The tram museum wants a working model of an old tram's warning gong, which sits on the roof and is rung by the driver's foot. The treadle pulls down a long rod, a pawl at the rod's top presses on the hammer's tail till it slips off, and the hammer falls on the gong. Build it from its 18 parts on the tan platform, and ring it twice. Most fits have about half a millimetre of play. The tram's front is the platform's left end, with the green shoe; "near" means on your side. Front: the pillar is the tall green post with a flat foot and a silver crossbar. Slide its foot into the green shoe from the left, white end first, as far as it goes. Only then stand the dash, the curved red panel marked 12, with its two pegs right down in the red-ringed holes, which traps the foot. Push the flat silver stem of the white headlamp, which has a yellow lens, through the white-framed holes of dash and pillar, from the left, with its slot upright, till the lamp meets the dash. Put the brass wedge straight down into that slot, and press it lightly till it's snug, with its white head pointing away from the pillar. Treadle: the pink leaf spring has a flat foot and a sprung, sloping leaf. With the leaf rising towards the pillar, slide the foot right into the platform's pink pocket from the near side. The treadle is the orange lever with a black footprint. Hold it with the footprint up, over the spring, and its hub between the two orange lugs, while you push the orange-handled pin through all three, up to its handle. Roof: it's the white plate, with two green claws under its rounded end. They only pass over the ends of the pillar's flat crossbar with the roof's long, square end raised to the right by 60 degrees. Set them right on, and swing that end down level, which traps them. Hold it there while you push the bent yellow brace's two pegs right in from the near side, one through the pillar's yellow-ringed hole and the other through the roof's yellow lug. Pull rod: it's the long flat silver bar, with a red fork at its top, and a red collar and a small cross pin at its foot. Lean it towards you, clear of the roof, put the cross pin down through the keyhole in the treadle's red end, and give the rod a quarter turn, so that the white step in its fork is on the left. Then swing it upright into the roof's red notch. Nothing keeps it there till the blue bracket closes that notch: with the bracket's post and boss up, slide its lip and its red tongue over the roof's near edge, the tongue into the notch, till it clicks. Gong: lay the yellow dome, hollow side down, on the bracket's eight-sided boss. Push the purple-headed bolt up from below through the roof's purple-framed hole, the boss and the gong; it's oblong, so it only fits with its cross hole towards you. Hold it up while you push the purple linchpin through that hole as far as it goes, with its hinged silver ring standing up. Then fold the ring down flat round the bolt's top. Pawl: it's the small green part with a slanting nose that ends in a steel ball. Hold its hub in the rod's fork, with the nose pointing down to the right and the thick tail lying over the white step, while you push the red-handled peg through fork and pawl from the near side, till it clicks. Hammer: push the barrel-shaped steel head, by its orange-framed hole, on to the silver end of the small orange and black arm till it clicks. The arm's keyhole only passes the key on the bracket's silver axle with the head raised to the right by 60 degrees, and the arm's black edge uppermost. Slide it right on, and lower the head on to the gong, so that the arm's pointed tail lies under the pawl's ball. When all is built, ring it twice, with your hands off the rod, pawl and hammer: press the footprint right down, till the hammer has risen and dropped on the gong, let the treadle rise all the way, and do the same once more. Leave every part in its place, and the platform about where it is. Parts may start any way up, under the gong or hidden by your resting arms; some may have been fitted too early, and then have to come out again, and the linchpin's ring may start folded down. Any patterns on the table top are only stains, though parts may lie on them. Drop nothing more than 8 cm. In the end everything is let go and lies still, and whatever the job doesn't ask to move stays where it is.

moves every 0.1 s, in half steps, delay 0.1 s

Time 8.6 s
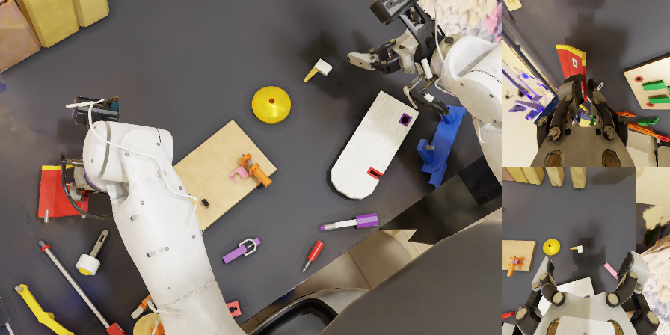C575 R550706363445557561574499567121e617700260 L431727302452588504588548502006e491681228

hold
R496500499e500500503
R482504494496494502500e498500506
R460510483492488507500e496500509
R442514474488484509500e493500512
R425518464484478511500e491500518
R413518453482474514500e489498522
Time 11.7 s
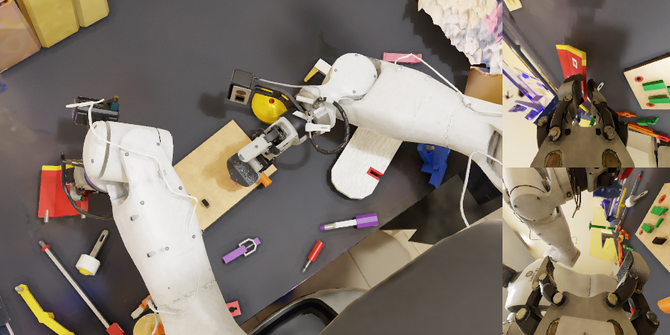C575 R492707304421489440487599498121e599679302 L431727302452588504588548502006e491681228

R512506557492514494500e499478514
R512504554492512497500e498482513
R512502547495510496500e497484510
R508502536497508498500e498488509
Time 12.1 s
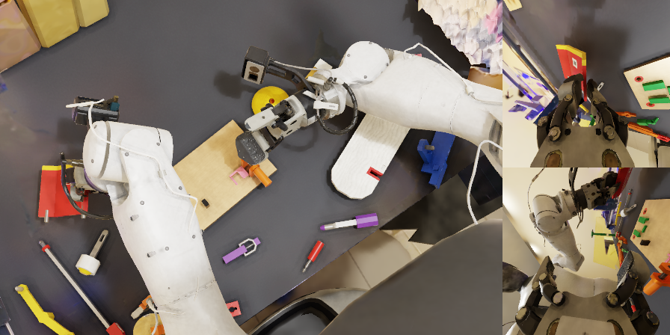C575 R494707314416487447489599494121e599675304 L431727302452588504588548502006e491681228

R506500529498508499500e500490507
R504504515e500494503
R502502507e499498502
hold
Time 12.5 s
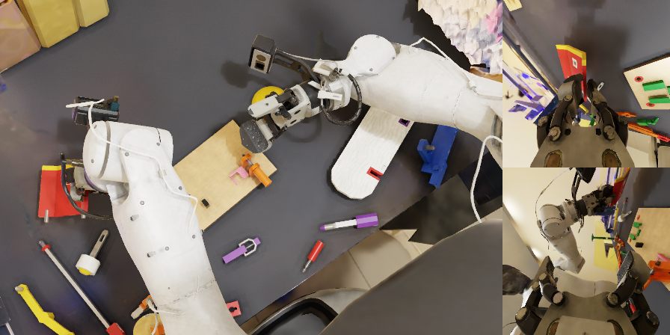C575 R495707318414487451489599493121e599673305 L431727302452588504588548502006e491681228

hold
hold
hold
R500500500500500500460
R498500499500500500460
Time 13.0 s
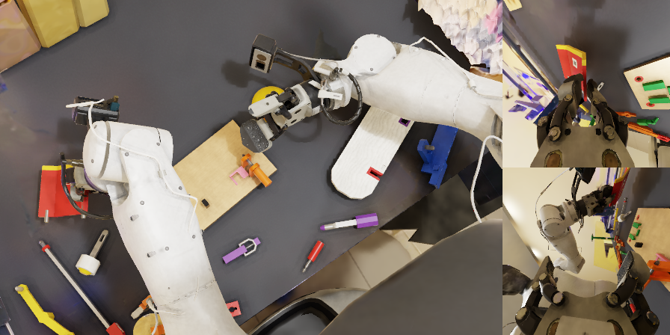C575 R495708319414488451489599493109e599673305 L431727302452588504588548502006e491681228

R498500499500500500460
R500500500500500500460
R500500500500500500460
R498500499500500500460
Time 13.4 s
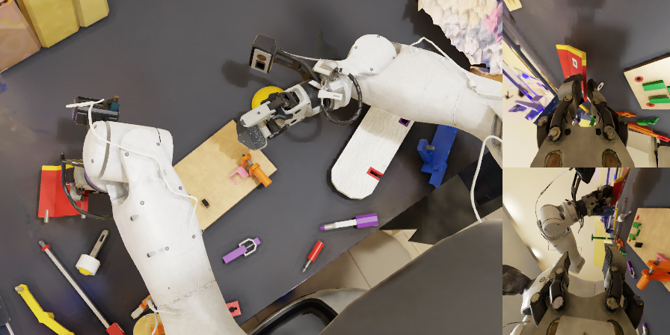C575 R495708319414488451490599493047e599673305 L431727302452588504588548502006e491681228

R500500500500500500471
R500500500500500500484
R500500500500500500495
hold
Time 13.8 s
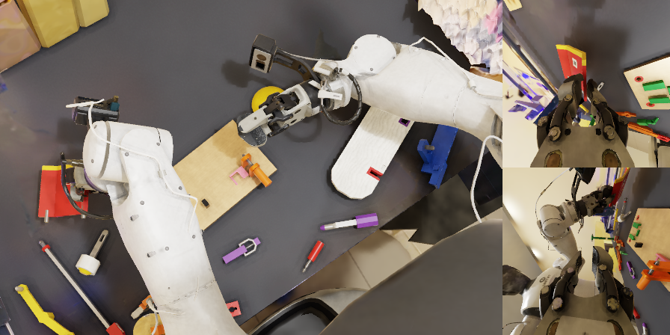C575 R495708319413488451490599493018e599673305 L431727302452588504588548502006e491682226

hold
L487486490513508500495
L476470482527516500495
L469466472532516501495
L471470468530516500495
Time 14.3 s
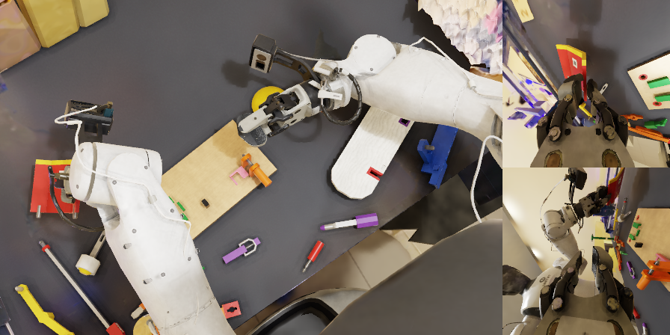C575 R495708319413488451490599493018e599673305 L427722300454586522588547500006e492688220

L474470471526518502495e480544433
L476472469520520503495e466540432
L482474471511526506495
L489476474508526503495
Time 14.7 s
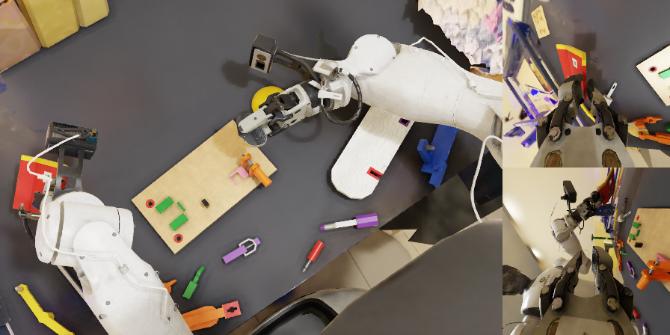C575 R495708319413488451490599493018e599673305 L423716296459581542587548493006e488695208

L496478475502528504495e459518454
L498480473496530505495e446514455
L499482474491532508495
L506482479488534509495
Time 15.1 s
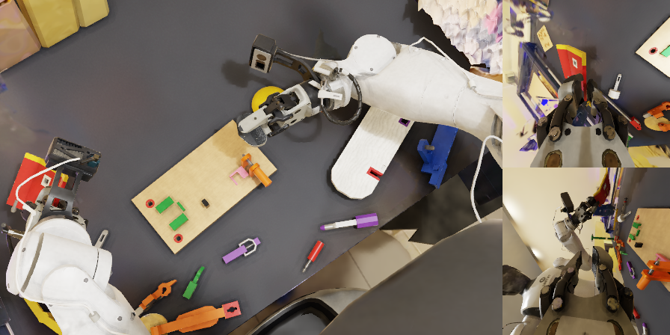C575 R495708319413488451490599493018e599673305 L424711291468581550583550474006e476696199

L512484481488534509495e358484419
L509482482487534510495e297442404
L508486476482536517495e348432436
L519482484485536514495
